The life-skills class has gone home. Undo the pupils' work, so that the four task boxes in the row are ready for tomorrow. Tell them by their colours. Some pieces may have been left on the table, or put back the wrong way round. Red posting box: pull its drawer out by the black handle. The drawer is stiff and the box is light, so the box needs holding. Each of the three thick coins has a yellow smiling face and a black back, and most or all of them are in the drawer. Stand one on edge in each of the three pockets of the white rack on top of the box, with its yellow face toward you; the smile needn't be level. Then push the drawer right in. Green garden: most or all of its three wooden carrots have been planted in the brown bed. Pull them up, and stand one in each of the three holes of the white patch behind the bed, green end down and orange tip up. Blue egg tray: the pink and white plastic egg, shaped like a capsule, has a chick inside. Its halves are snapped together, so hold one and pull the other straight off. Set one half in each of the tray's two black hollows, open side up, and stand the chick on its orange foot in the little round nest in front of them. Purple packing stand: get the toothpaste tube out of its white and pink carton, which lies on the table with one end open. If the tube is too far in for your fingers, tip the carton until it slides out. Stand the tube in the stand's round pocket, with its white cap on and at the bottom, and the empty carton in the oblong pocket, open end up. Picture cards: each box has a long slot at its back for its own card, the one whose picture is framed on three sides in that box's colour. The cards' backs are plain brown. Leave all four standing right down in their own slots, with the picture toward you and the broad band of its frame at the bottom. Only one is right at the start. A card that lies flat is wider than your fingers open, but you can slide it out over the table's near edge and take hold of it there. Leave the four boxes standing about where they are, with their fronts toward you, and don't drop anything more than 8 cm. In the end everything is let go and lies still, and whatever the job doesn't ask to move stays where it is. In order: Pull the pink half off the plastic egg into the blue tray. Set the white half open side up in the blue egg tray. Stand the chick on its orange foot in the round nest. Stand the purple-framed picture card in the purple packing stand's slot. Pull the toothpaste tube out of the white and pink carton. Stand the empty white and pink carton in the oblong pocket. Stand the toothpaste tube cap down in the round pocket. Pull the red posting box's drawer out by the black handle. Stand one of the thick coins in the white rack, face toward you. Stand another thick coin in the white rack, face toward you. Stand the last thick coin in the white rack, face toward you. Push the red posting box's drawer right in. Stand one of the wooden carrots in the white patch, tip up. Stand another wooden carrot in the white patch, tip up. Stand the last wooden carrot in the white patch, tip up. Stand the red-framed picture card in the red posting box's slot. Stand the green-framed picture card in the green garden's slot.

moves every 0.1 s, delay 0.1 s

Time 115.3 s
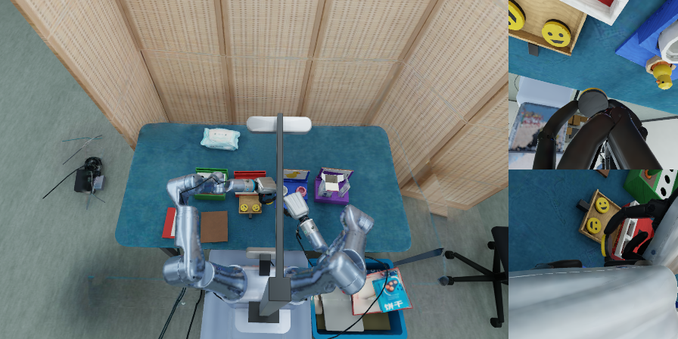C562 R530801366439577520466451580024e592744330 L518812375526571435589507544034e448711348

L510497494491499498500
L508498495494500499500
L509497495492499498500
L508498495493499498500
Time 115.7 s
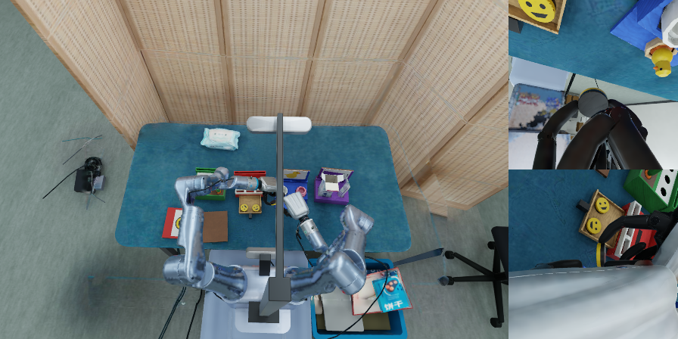C562 R530801366439577520466451580024e592744330 L523810373532558425588511546034e454712348

L505499496495499499500
L504499496496500499500
L504499497496500499500
L505499496495499499500
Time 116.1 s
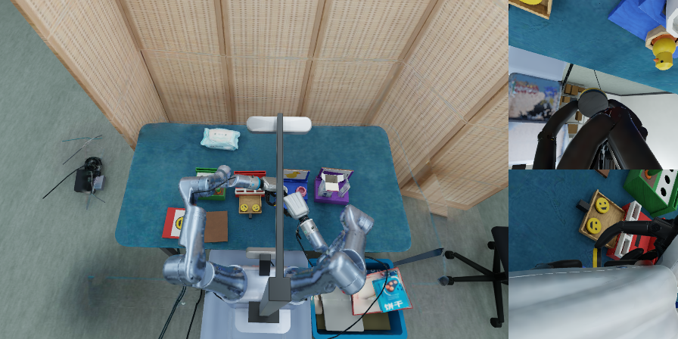C562 R530801366439577520466451580024e592744330 L525809372534553422588512546034e456713348

L505499496495499499500
L503500497497500499500
hold
hold
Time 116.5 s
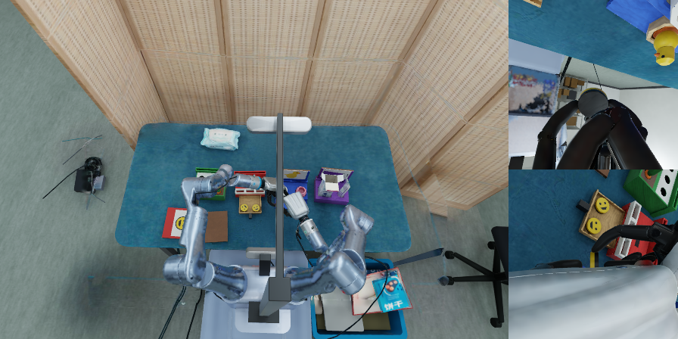C562 R530801366439577520466451580024e592744330 L527808371535549420588513546035e458714347

hold
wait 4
R499506503
R498510505
R498510505
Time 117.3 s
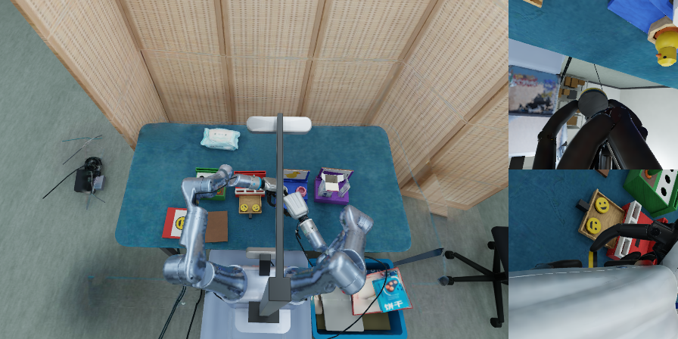C562 R529802367439576520466451580024e592745330 L527808371535548420588513546035e458715347

R498507504
R499506504
R499506503
R499507503
